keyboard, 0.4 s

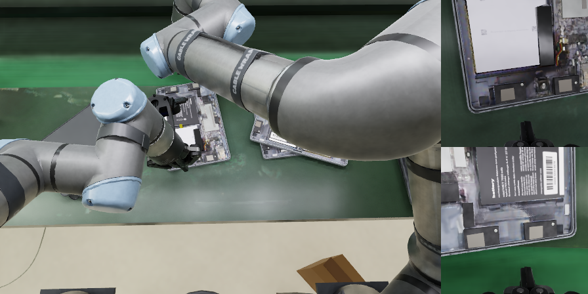R -110 695 552, -23 97 -3, -97 -23 -11, 0. L -80 692 262, 24 97 3, 97 -24 11, 0. Camera 747, 1 91 41, 100 -1 0

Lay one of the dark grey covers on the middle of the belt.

R> a7 r4 e3 l1 L> a24 r5 s1 e3 j1
